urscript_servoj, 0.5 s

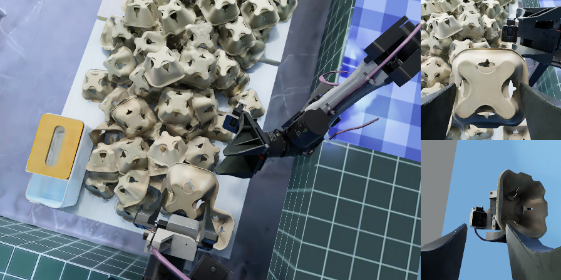R joints 76 70 16 81 31 110, 140 -8 330, 69 60 39, -14 65 -75, 47. L joints -36 46 65 -36 32 12, 154 93 350, 34 -91 -25, -94 -34 -4, 76. Camera 125 58 919, 10 -14 -99, -82 -58 0
servoj([1.3179, 1.2159, 0.2839, 1.4067, 0.5449, 1.9277]) # right
rq_move(117) # right
servoj([-0.6241, 0.8086, 1.1339, -0.6305, 0.5670, 0.2096]) # left
rq_move(31) # left

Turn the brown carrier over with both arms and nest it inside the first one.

servoj([1.3022, 1.2383, 0.2825, 1.4026, 0.5278, 1.9404]) # right
rq_move(115) # right
servoj([-0.6277, 0.8003, 1.1790, -0.6349, 0.6095, 0.2202]) # left
rq_move(149) # left
